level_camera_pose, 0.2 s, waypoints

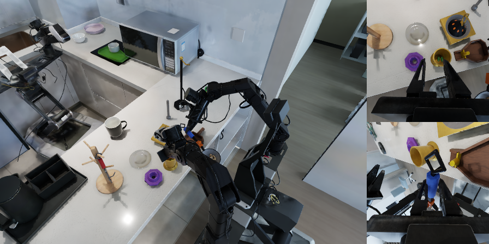R 29 848 733, -45 71 -54, 52 70 50, 20. L -78 797 580, -41 72 56, 79 -3 62, 35. Camera 996, 1 73 69, 100 -1 0
R507712433455571446552570550020 L480699395459572556579497562035

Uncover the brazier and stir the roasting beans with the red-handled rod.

R507712433455571446552570550000 L471697391451565558575499566036
